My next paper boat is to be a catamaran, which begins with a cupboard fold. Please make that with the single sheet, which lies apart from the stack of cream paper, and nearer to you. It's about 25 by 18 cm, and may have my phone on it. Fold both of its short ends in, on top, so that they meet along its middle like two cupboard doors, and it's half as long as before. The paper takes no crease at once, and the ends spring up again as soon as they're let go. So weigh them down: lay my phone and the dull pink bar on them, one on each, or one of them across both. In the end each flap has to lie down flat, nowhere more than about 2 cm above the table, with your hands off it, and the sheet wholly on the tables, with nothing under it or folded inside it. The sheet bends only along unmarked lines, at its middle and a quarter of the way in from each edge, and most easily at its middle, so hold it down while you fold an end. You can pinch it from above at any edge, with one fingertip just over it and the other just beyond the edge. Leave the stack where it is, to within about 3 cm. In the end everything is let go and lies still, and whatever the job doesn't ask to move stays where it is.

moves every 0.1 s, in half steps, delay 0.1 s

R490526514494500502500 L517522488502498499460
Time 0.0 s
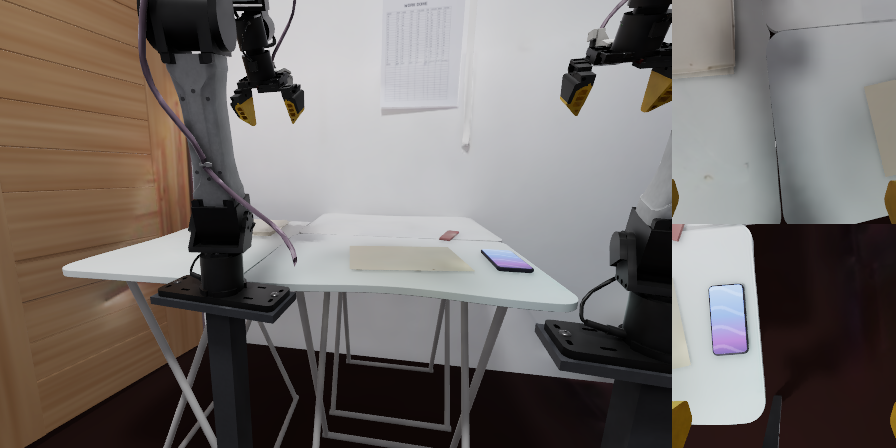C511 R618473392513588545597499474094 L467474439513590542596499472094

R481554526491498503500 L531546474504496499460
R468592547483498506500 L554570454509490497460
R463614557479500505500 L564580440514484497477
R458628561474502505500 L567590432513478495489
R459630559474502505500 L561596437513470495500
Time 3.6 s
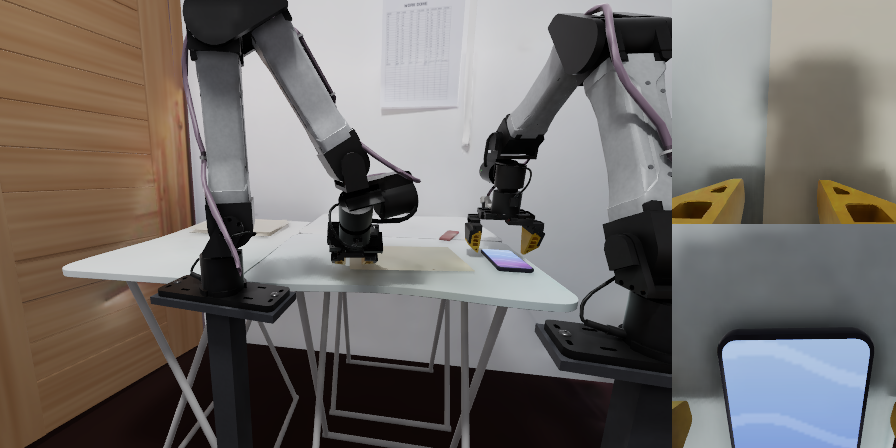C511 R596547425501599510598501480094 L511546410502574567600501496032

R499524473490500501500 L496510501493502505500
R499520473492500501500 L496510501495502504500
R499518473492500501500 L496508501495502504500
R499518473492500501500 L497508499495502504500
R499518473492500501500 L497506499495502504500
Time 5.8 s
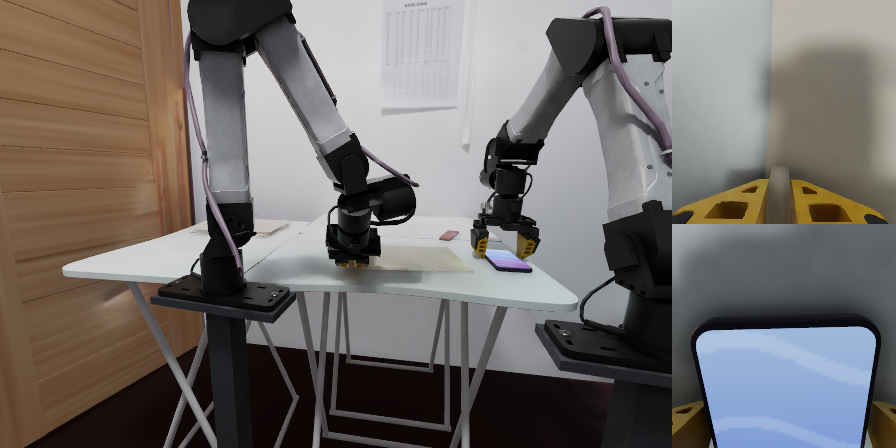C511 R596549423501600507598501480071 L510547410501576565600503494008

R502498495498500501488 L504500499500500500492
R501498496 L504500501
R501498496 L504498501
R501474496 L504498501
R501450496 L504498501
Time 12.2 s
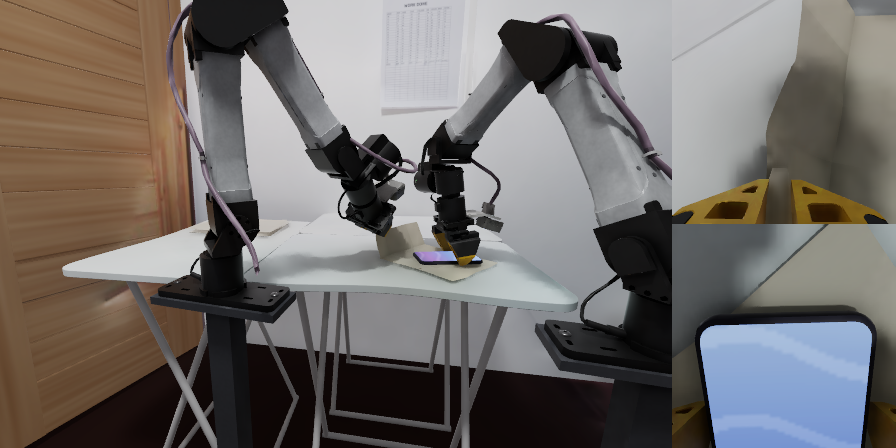C511 R571548419517598500502500400071 L530534431533565569577523441008

R498472505498456511490 L556588392447540487492
R502468506498440513490 L551586389445542489493
R503460503498428513490 L548584388446544491492
R496442508498424511490 L548582388446544491492
R488424513498424511490 L546582389447544493492
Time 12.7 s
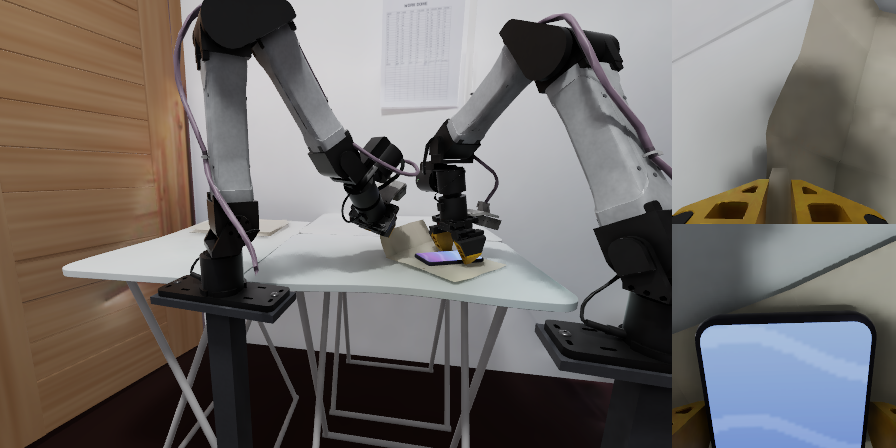C511 R572548420516599502529497404071 L532534431536564568578520441008

R481426517503442514490 L542580390449544494492
R476432523508460516490 L541578393451542494492
R472438522510476518490 L541576393452542496492
R471440521510482518490 L539576393452542496492
R470442519510486518490 L539574393452544496492
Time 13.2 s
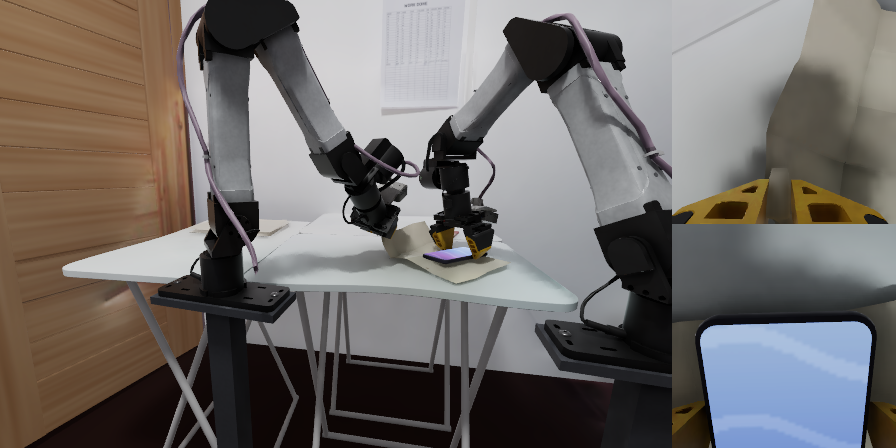C511 R574546420518598500547491412071 L532535431536565567579518441009

R470442517511488519490 L539572393454544495492
R471450514510490518490 L538570396454542497492
R487460511510496509490 L520522447478520491492
R496476508506498504490 L511498482491506493492
R503492501 L504500488494504496492
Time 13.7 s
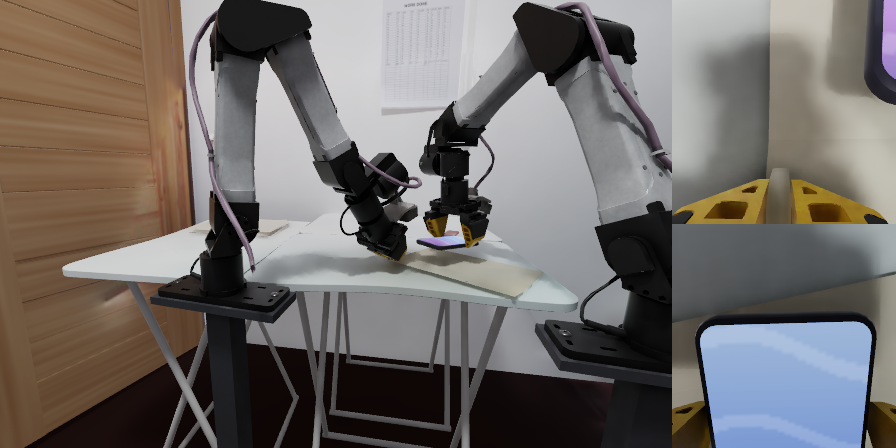C511 R569539422509599506553500415071 L538546417547577544566503425009

R506500498 L498498494
R506502500 L497498497
R506502500 L496498501
R506502500 L495498504
R506502500 L495498504
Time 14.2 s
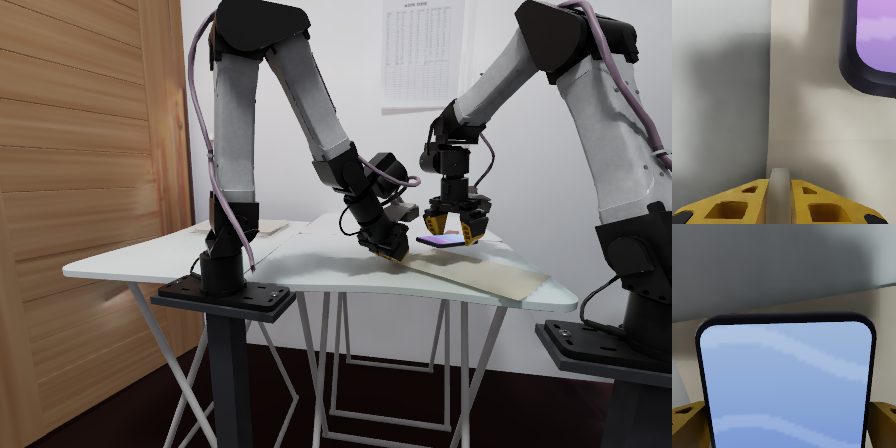C511 R569539422508600505553500415071 L538546416548577541565500424009

R504502501 L496498506
R504502501 L496498506
L498498507
L498498507
L498498505
R501506496501514496490 L476500529
R499510492501526496490 L455500554
R500514487500536494490 L439502570
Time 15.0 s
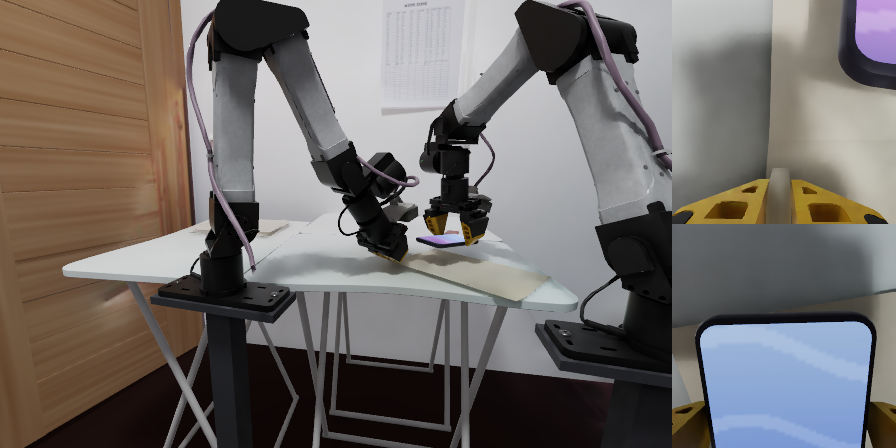C511 R569539422510599506549500413071 L535546418549577542565500424008

R496518482500540494490 L434504574
R493524479500540494490 L436506571503506503492
R493528475497542492490 L435506569503508503492
R495530472495542493490 L446508557503508503492
R495532474495544493490 L460510543501510502492
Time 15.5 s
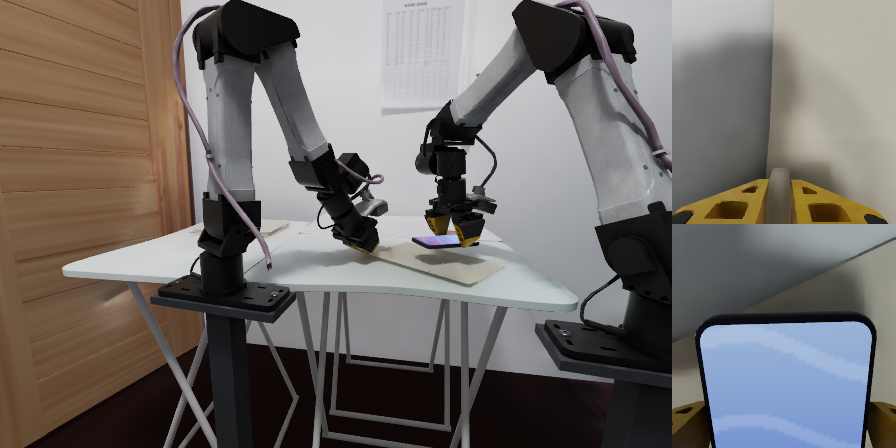C511 R568539421513599506527502404071 L521546434547577544568501427009

R496536472495544491490 L482510521501510502492
R498540469493544492490 L494510513501508502492
R501540472491532493490 L497508510
R503540473489520493490 L495508510
R506540475487510492490 L495508510
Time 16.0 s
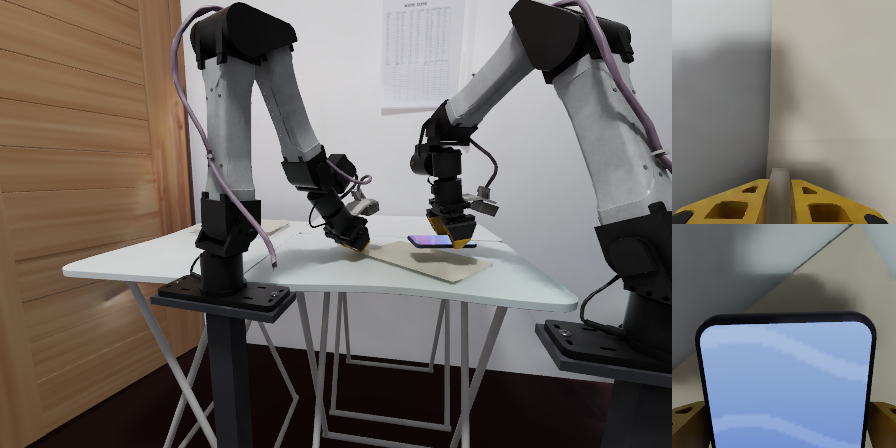C511 R567539421515599506504506400071 L520546435549576542565500424009

R506538475487504492490 L497508510
R504540475487502494490 L497508510
R504540475487500494490 L496506508
R504534480488500496490 L496506508
R501520489492500496490 L498506507
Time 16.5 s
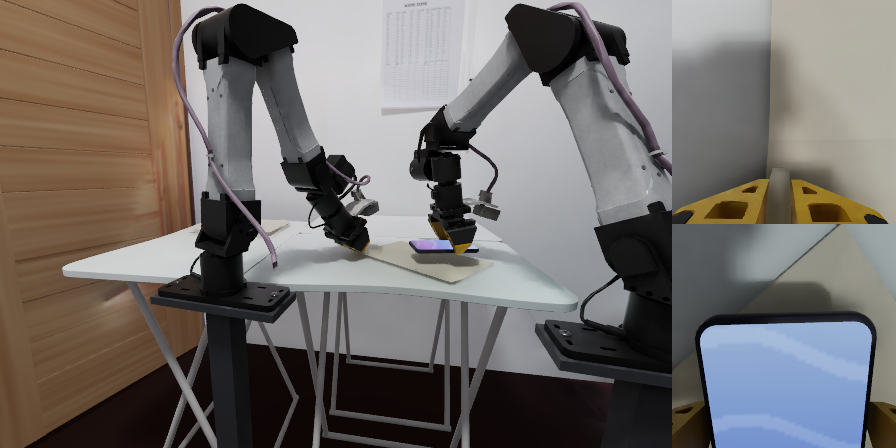C511 R568542418517598502502502400071 L520547435550576541564500423009

R501506496 L498506507
L496506506
L495504504
L495504504
L495504504
L495504504
L495504504
L495504504
L495504504
R502508495 L495502504499496503524
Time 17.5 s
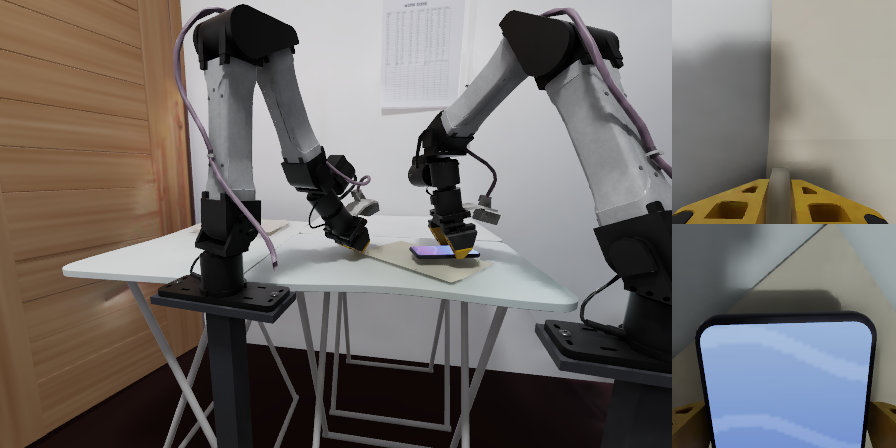C511 R568544417519598500502499400071 L520547436550576541563500423008

R502518489 L495500504499496503524
R504522488501502502490 L498498507501500502517
R502518495 L508498497499506498500
R500512500 L509500497499506498500
R499510503 L509502497497506499500
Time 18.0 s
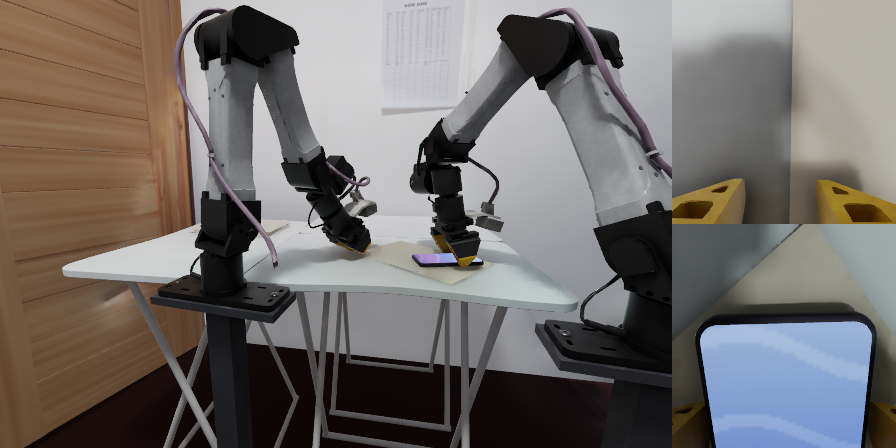C511 R569548415519598498502497400071 L518547437548577543565502424032

R499508503 L509502495497506499500
R499506503 L509502495
R499506503 L507502495
R499506503 L507502495
R499506503 L507502495
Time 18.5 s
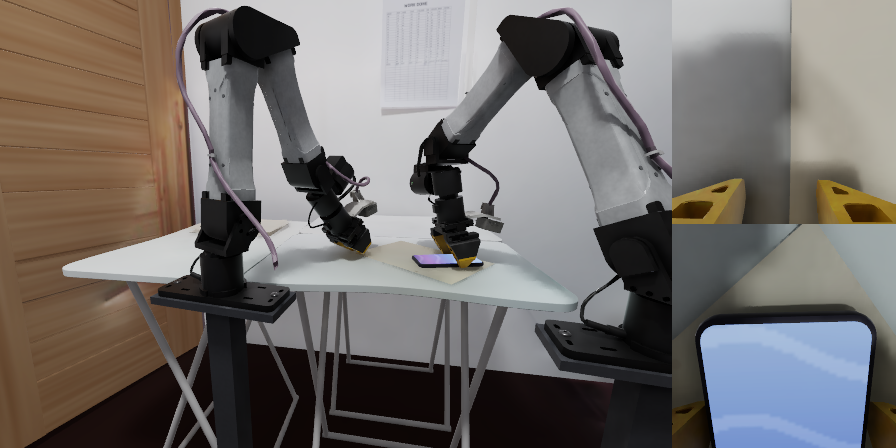C511 R569548415519598498502498400071 L519547437548577542565502424032

R499506503 L507502495
R499504503 L507502495
R499504503 L507502495
R499504503 L507502495
R499504503 L507502495
R499504503 L507502495
R499504503 L507502495
R499504503 L507502495
R499504503 L508498493
R499504503 L509492490
R499504503 L509494490499502498500
R499504503 L509496489
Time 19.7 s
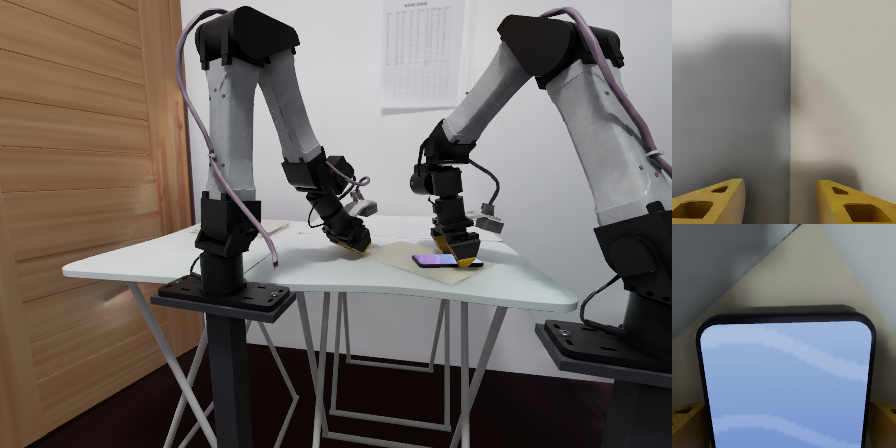C511 R569548415519598498502498400071 L519547437548577542565502424032

R499504503 L507498489
R499504503 L507498489
R499504503 L507500489
R499504503 L507500489
R499504503 L507500489
R499504503 L505500490
R499504503 L503500490
R499504503 L503500490
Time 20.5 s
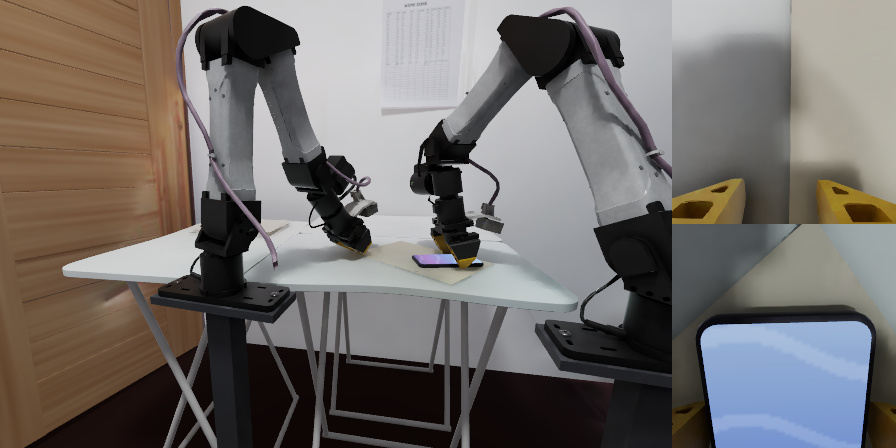C511 R569548415519598499502498400071 L519547437548577543565502424032

R499504503 L503500490
R499504503 L503500490
R499504503 L504500492
R499504503 L504500492
R499504503 L502500493
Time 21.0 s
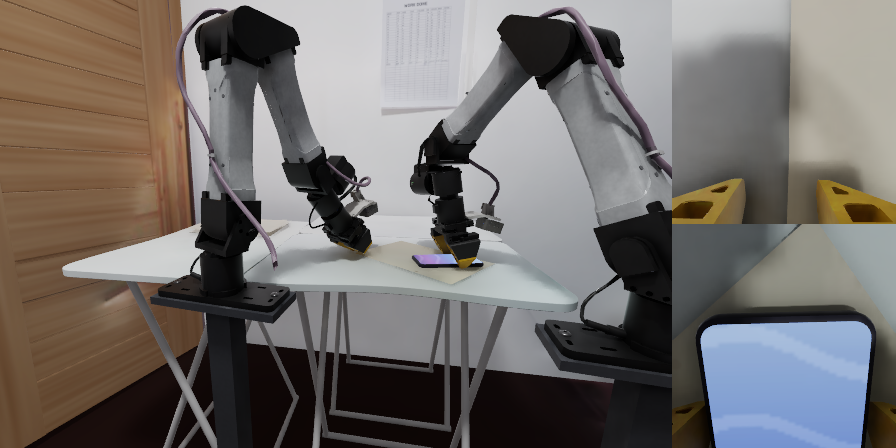C511 R569548415519598499502498400071 L519547437548577543565502424032

R499504503 L502500495
R499504503 L502500495
R499504503
R499504503
R499504503
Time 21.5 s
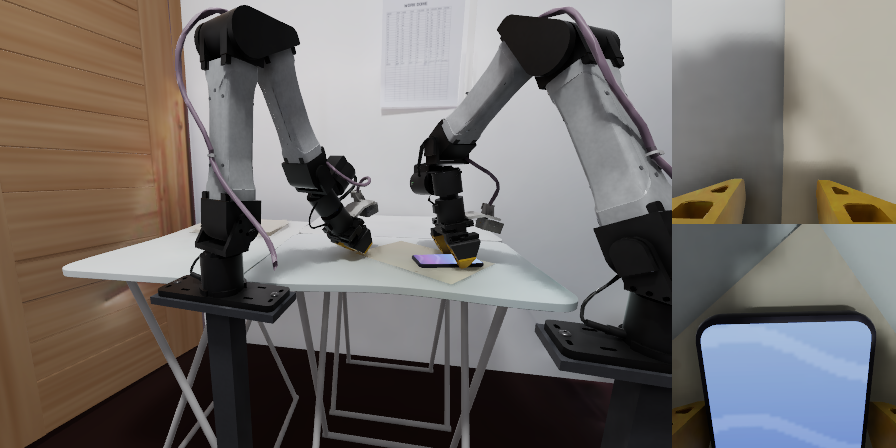C511 R569548415519598499502498400071 L519547437548576542565501424032

R499504503
R499504503
R499508503502502499490 L502500499500500500468
R499512503501502497490 L503500497500498500468
R499512503 L495500504501494504490
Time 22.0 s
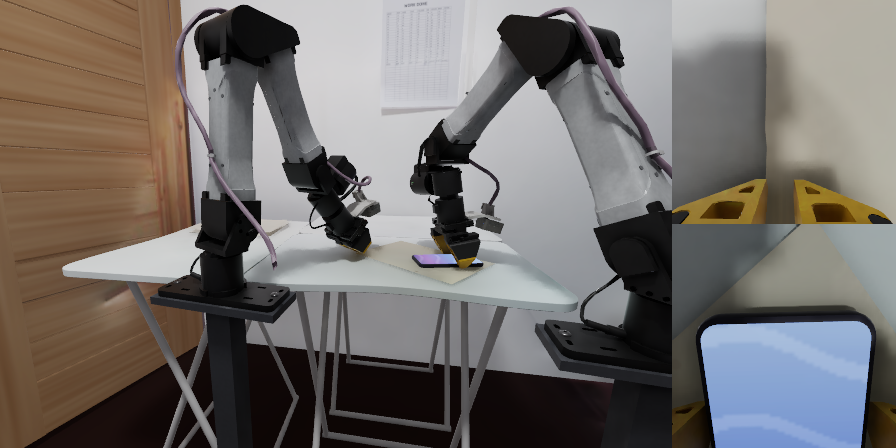C511 R569548415519598499502498400071 L520547435550576541563500423008

R499512503 L498502505501496502493
R499512503 L498500505501496502492
R499512503 L498500505501498502492
R500512500 L499486504
R500512500 L501474504
R500510500 L507460502
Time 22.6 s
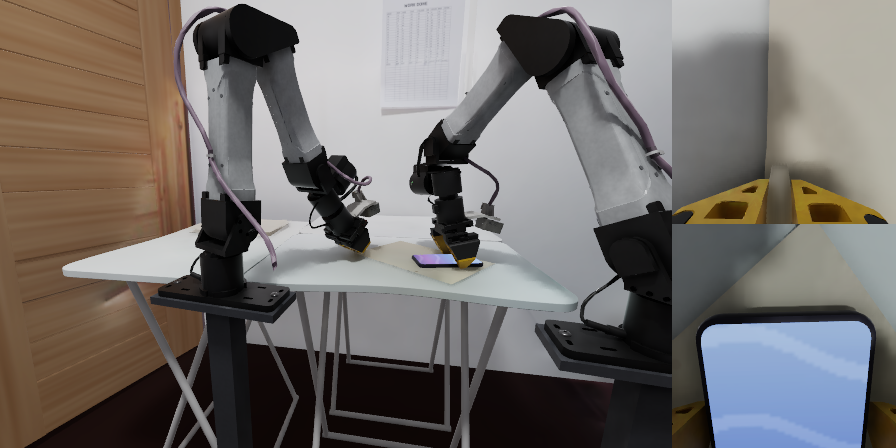C511 R568548415519598500502499400071 L519547434548578540564499423009

R502512499 L515452506506498498492
R506512498 L527438503509500497492
R506512498 L534432501511500494492
R506512498 L545430495510500492492
R506512498 L553434488509502490492
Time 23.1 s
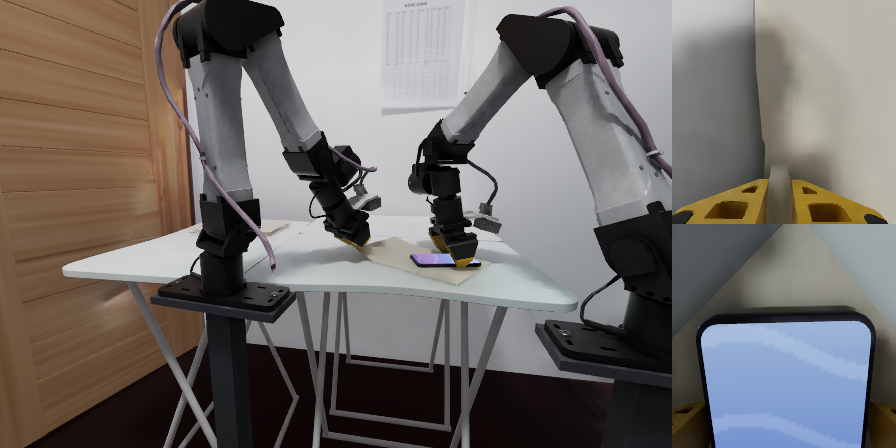C511 R568548415519598500502500400071 L520542430544580541566502425009

R505510496 L559442480507502489492
R505510496 L566448471504504486492
R505510496 L574458464501506485492
R503510497 L580468455496508482492
R503510497 L586480449493510481492
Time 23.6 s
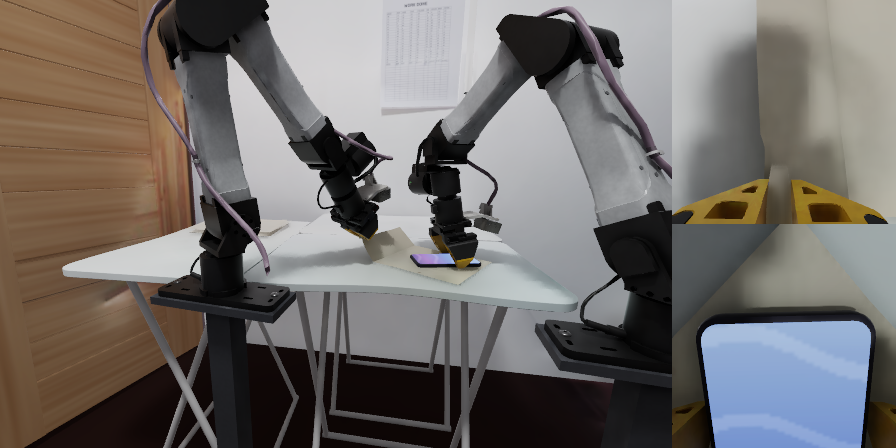C511 R568548415519598500502500400071 L523537427537579549569513428009

R503510497 L594490440488514479492
R502510495 L598504434483516476492
R501510496 L602520427478520474492
R501508496 L603534424473522471492
R498508494 L601554418469524473492
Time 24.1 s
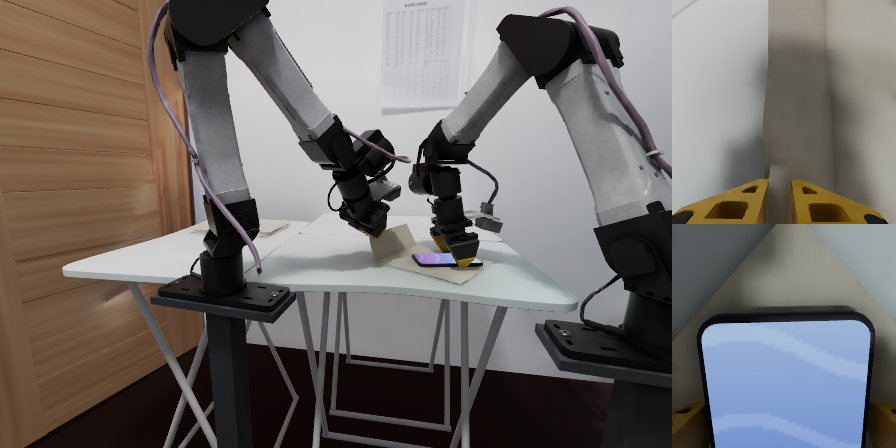C511 R570548416522598501501501400071 L527534425533572561572522434008

R492498494 L591570415464526475492
R487490494496498506490 L579586411459528478492
R485484493496498506490 L559592414453530487492
R484478497498498507490 L526598428456524501492
R492474503498476507490 L488574466472508510492
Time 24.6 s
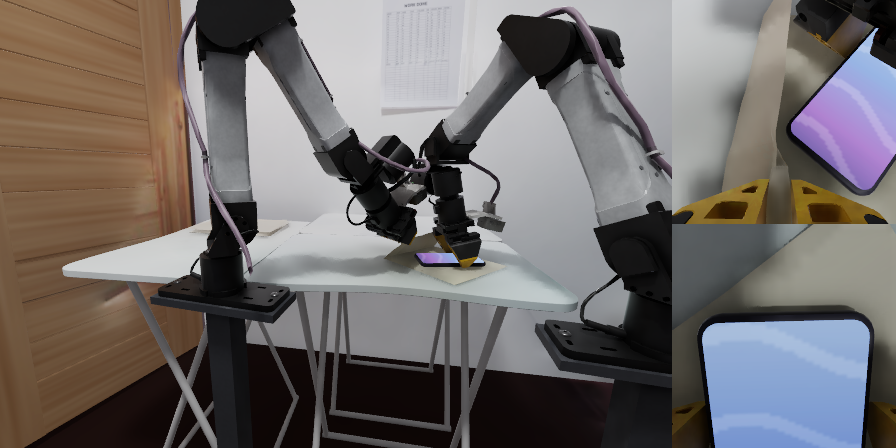C511 R570548415522597500500500400071 L542539415552571548564506423008

R504470511498456507490 L486524503491494503492
R512466515498440507490 L488512513497492503492
R515460518499428509490 L491508516501492502492
R504442524501426508490 L492504513501492502492
R493424530503424508490 L492502513503494501492
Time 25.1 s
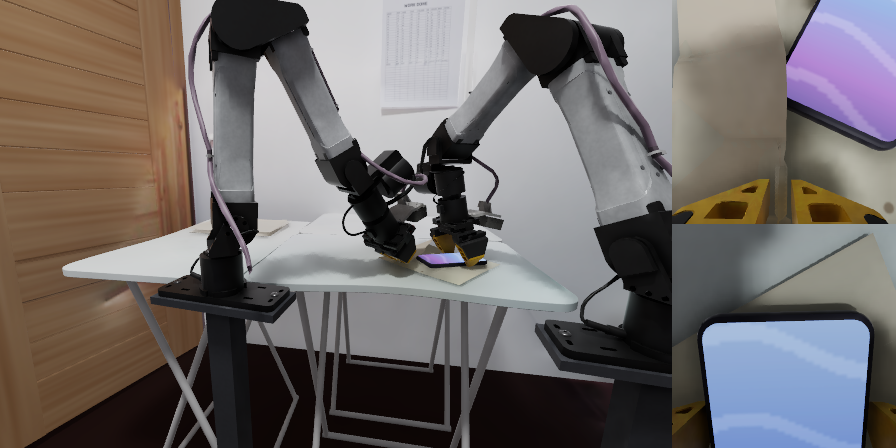C511 R572548416521598501528495404071 L540546412550577540562500421009

R486426528505444509490 L495500510
R485430531510462509490 L501496508
R485434531514478510490 L502494506
R486436528515486512490 L504494505
R486436528515490512490 L504494505
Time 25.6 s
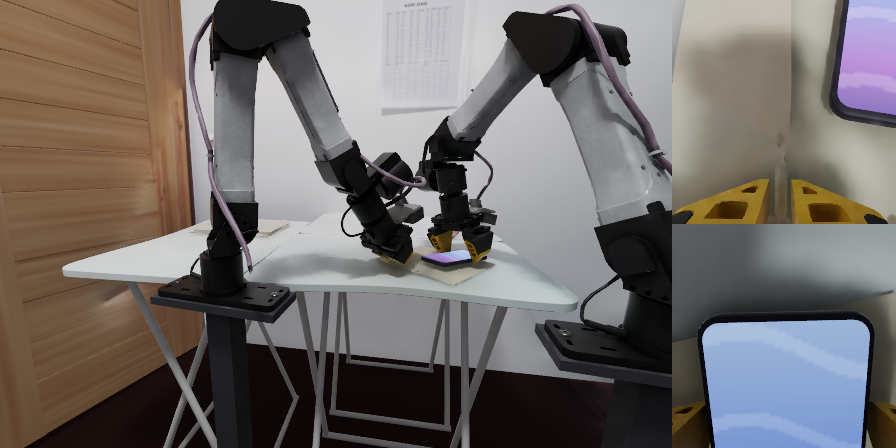C511 R572547416521598502548491413071 L539546412548577541564501423009

R486436528515492512490 L505496502
R488442525514496510490 L504496501
R493462517511498507490 L504496501
R499486504 L504496501
L504496501
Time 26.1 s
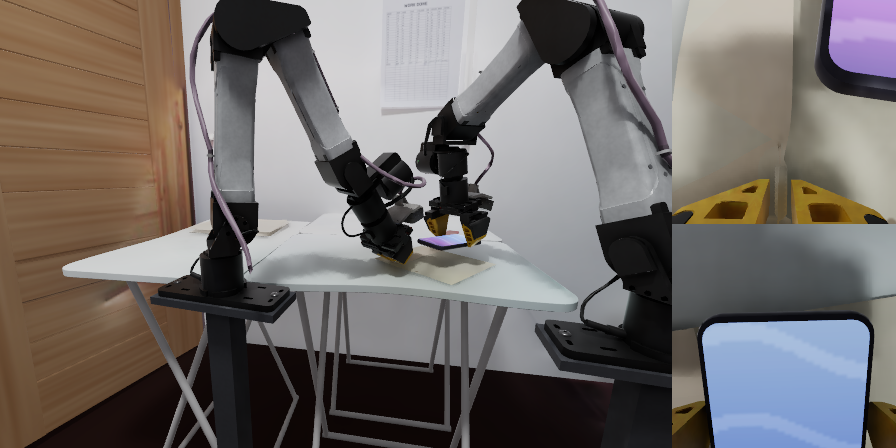C511 R570538420515598510551500414071 L539546413548577542564502423009

R501504497 L504496499
R501504497 L504496499
R501504497 L504496499
R501504497 L504496499
R501504497 L504496499
R501504497 L502496499
R501502497 L502496499
R501504497 L502496499
R501504497 L502496499
R482504515499482498490 L502498499
R465506533499462498490 L503496501
R448506552499444498490 L502498499
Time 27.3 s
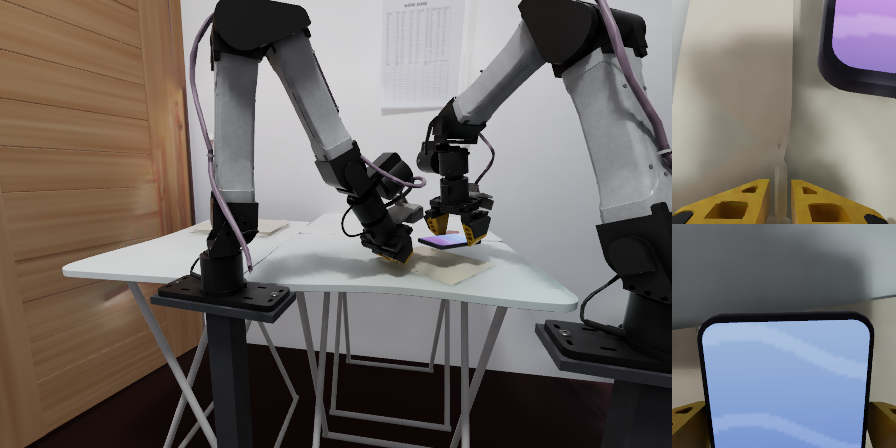C511 R569537422515598511555501416071 L539546413548577542564502423009

R437512558497434497490
R432518553496430495490 L502498499
R429520552497428497490 L502498499
R431518551497428497490
R431518551495426498490
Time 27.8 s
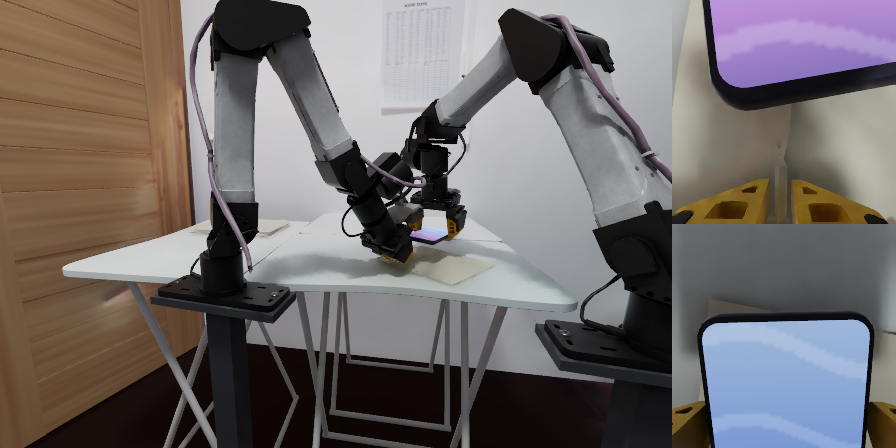C511 R558537434510598517582502443071 L539546413548577542564502423009

R432524549495430498490
R434528546497432497490
R450538528495450498490
R465544510495466498490
R475548502496480499490
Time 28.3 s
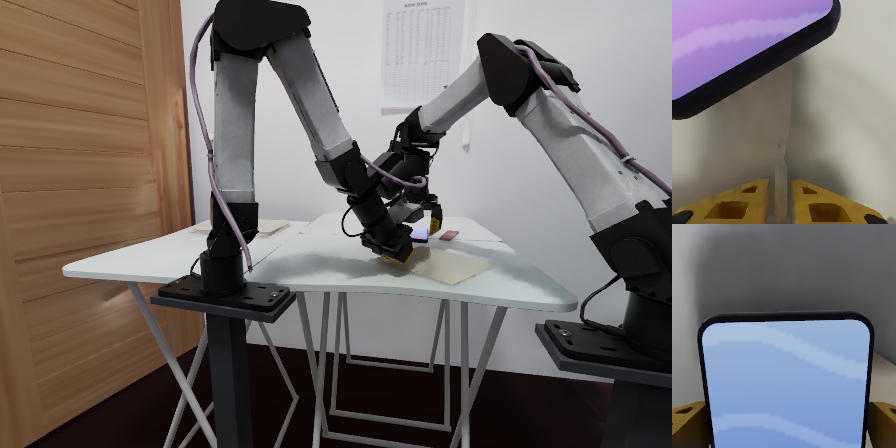C511 R550540441505598519596500473071 L539546413548577542564502423009

R480550503498488501490
R481556494494490500490
R487562486490492497490
R487564481489494498490
R487562481490494497490
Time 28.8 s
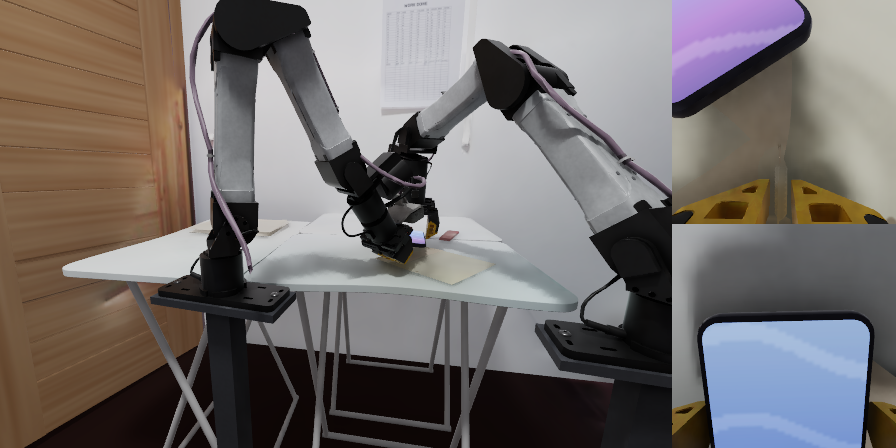C511 R549542444504598522597502476071 L539546413548577542564502423009

R488552483490494497490
R488546483490494497490
R488542483490494497490
R488542483490494497490
R488542483490494497490
R488540483491494499490
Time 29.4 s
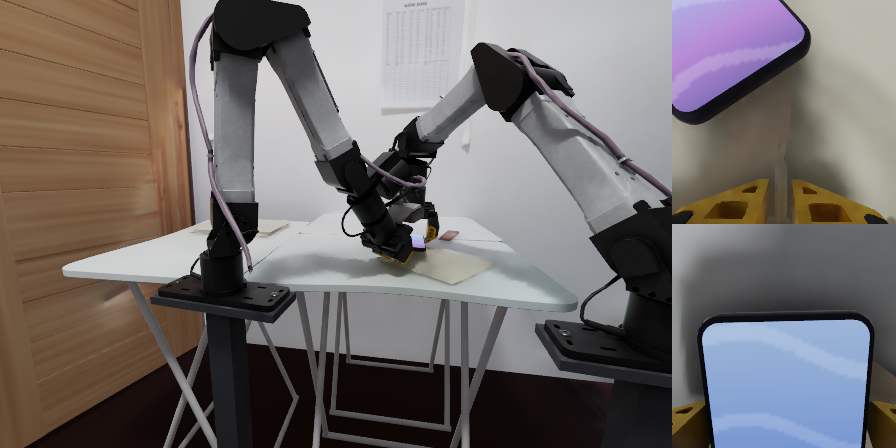C511 R549545443504598521597501476071 L539546413548577542564502423009

R488534485493494498490
R492520490
R497508497
R497508497
R497506497
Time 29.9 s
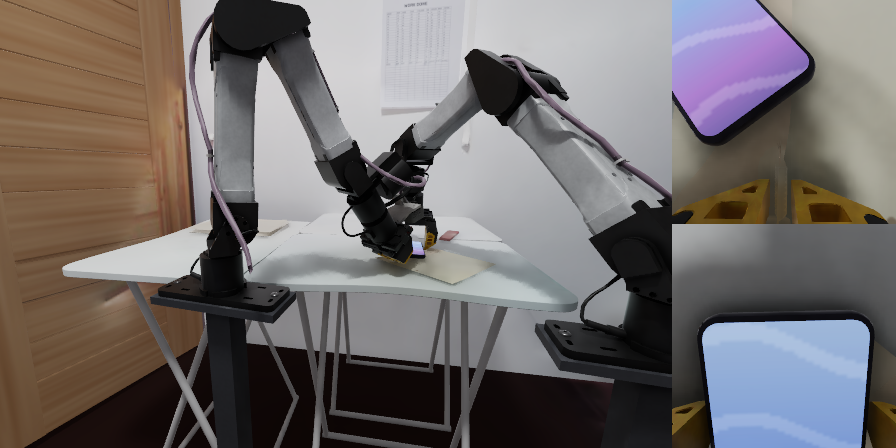C511 R548548442505598519598499479071 L539546413548577542564502423009

R499506496
R499506498
R499506496
R499506498
R499506498
R499504498
R499504498
R499504498
R499504498
R499504498
R499504498
R499504498
R499504498
R499502498 L500500500500500500524
L500500500500500500524
L500500500500500500517
hold
L494486496
L489472491
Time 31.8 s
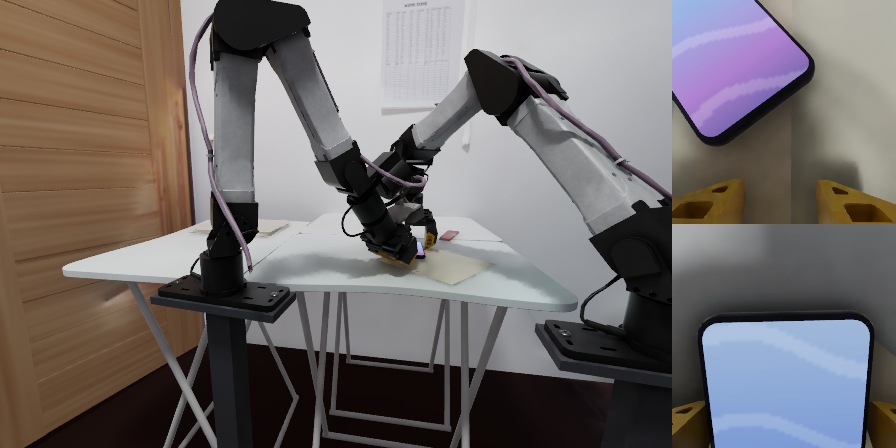C511 R548548442505598519598499479071 L539546413549577542564502423031

L481452483
L475440477
L495446455
L520454436
L551478415
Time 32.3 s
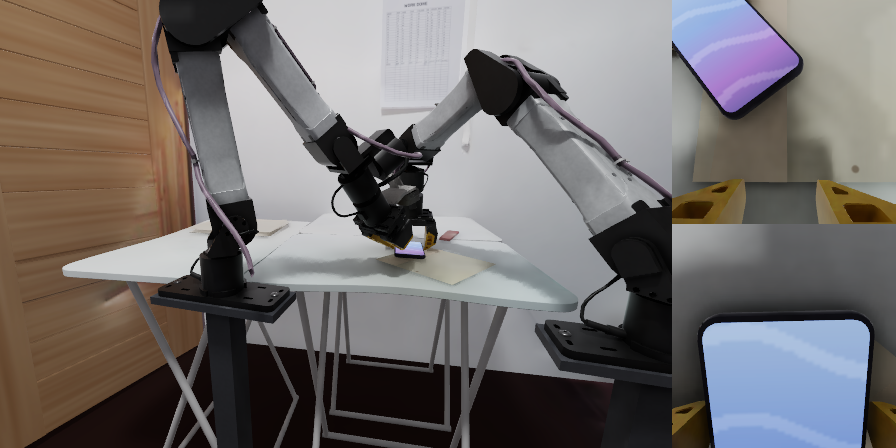C511 R548548442505598519598499479071 L537536405549578539561502421031

L570486408501490497500
L571496418501486497500
L557508434502482499500
L540506457504482499500
L532504470504484499500
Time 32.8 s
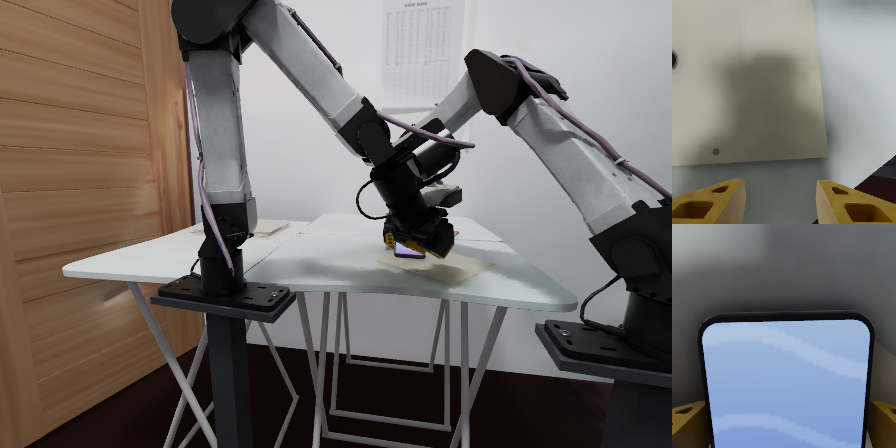C511 R548548442505598519598499479071 L550535386550577538559502419031

L518502490504486499500
L508502499502488499500
L502504506503490501500
L503504503503492501500
L503504503503494503500
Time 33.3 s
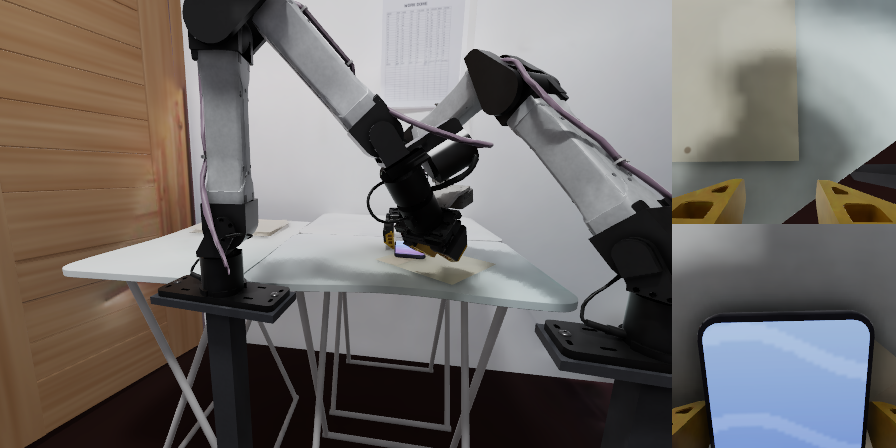C511 R548548442505598519598499479071 L551534384550577540562501422031

L503504503503494503500
L503504501
hold
hold
hold
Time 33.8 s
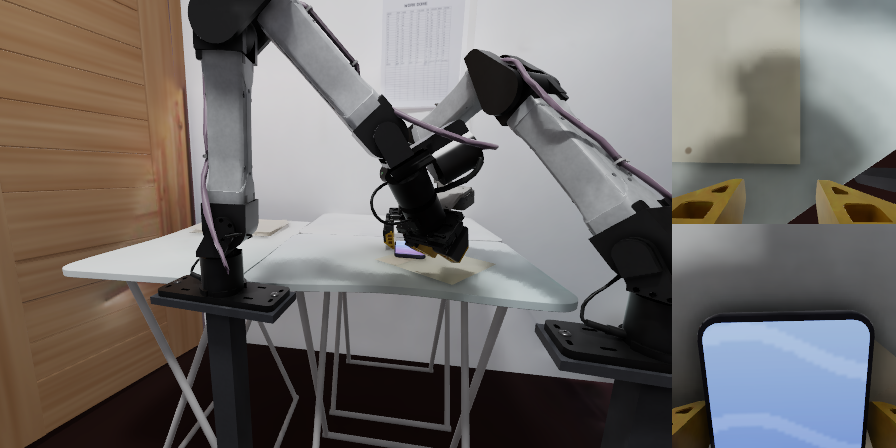C511 R548548442505598519598499479071 L552535385548577543564502424031

hold
hold
hold
R500502500 L517518507
R500504500 L536536513500502500500
R500504500 L542548517
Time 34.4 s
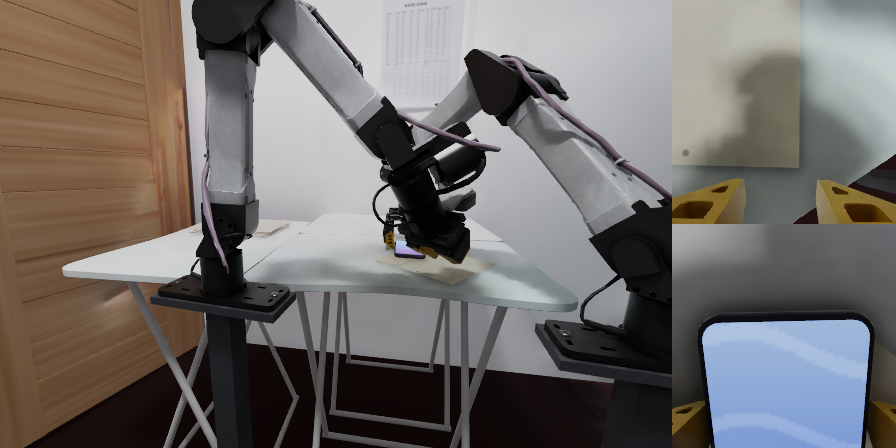C511 R548548442505598519598499479071 L555537384548576543565502424031

R500504500 L534550518
R500504500 L523542517
R500504500 L518538515
R500504500 L510528509498506501500
R500504500 L505520507498506501500
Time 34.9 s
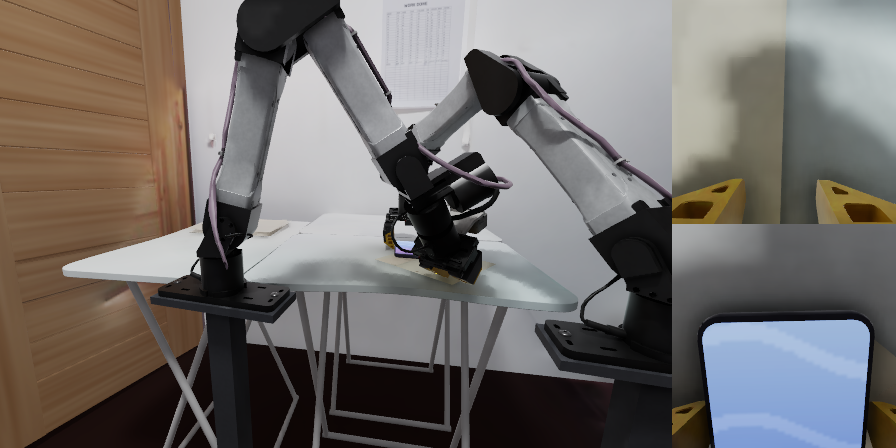C511 R548548442505598519598499479071 L560546387548576543565503424031

R500504500 L501510504
R500504500 L497510503
R500504500 L495510504
R500504500 L496510506
R500504500 L496508506
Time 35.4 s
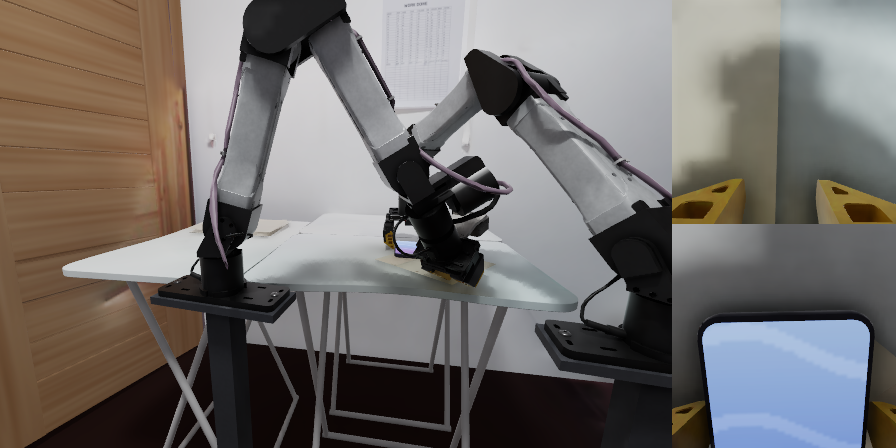C511 R548548442505598519598499479071 L561546387549576543564502423031

R500504500 L495510504
R500504500 L494508502
R500504500 L494508500
R500504500 L492508501
R500504500 L492508501
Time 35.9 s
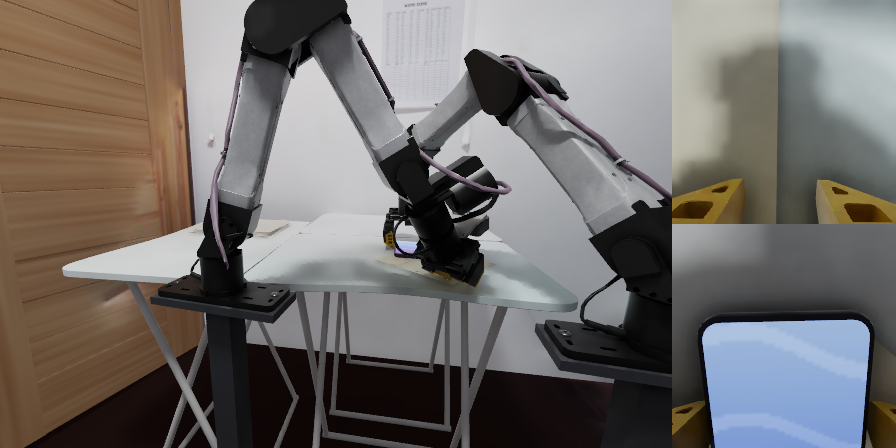C511 R548548442505598519598499479071 L561547387550576542563501422031

R500504500 L492508501
R500504500 L492506501
R500504500 L496504499
R500504500 L496504499
R500504500 L496504499
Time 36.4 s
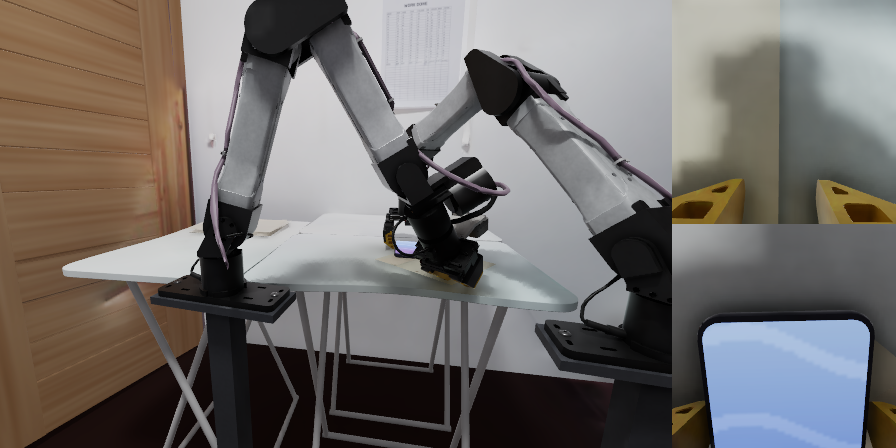C511 R548548442505598519598499479071 L561547387549576541563502422032

R500504500 L496504499
R500504500 L496502501
R500506500
R500504500
R500504500
R500508500 L495500504501500502468
R500512500502502499490 L494500506501500502468
R500512500 L499498496498502501490
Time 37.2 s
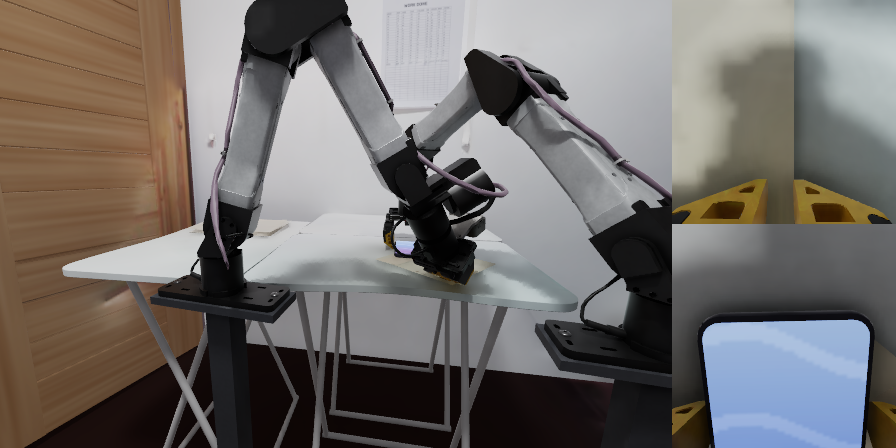C511 R548548442505598519598499479071 L560547389549576543564503423008

R499512498 L499500496498502501492
R501512497 L499500496498502501492
R501512497 L499500496498502501492
R501512497 L497488499
R501512497 L496474501
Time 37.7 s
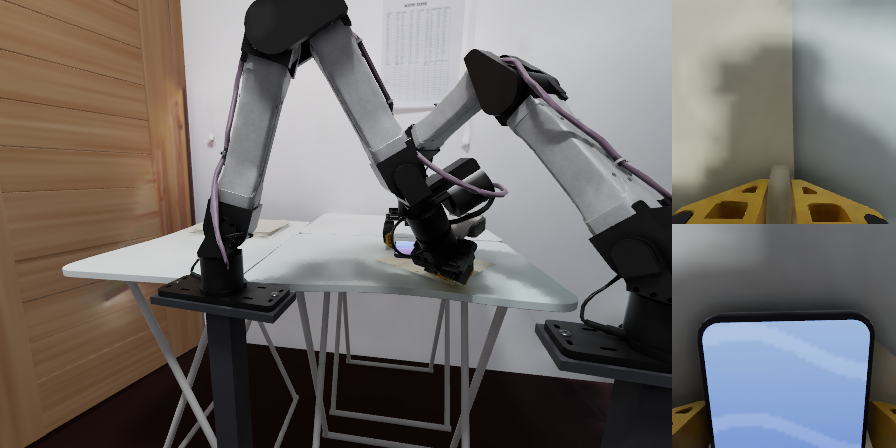C511 R548548442506598519598499479071 L560547389549576543564503423009

R499510498 L496460506
R501512497 L499450509
R501512497 L498440518500500494492
R501512497 L494434525502498493492
R501512497 L489436536502498493492
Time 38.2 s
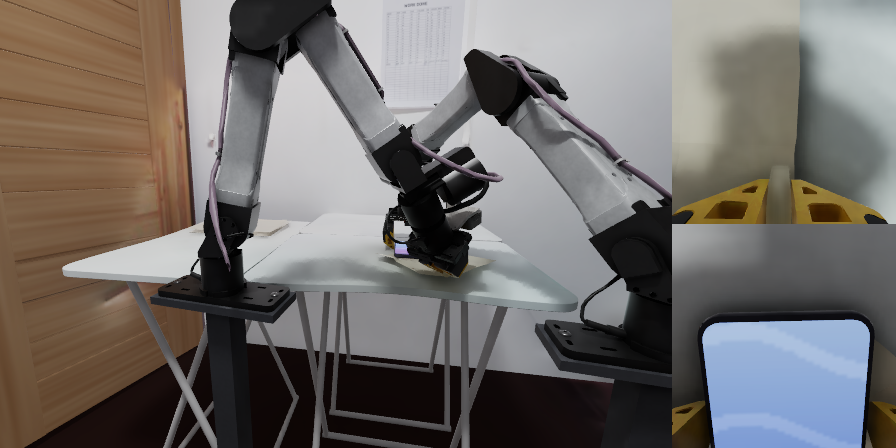C511 R548548442506598519598499478071 L557542390548578540562503421008

R501512497 L483440544504496492492
R501512497 L477452550504496494492
R501512497 L468464555506496498492
R501512497 L463476559508496499492
R501512497 L458486563509496501492
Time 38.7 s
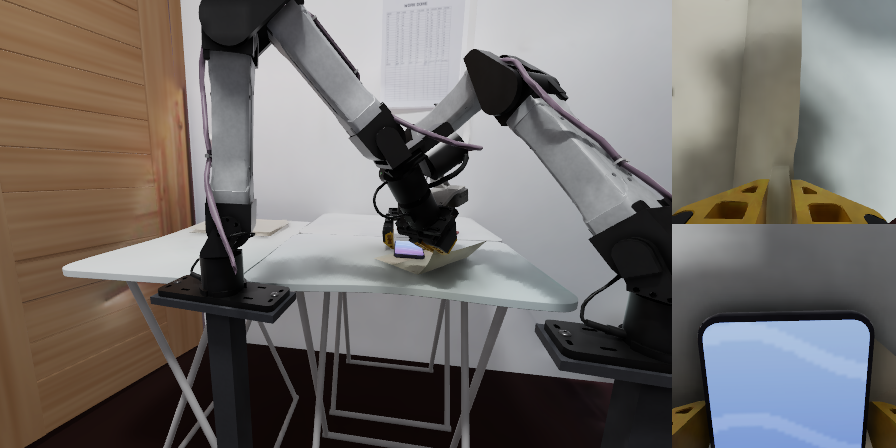C511 R548548442505598520598499478071 L553534395551578537561497421009

R503512497 L455500566510496503492
R503512497 L454514569511494507492
R503512497 L454530569513494508492
R503512497 L452544570514492510492
R502510495 L451562566513492514492
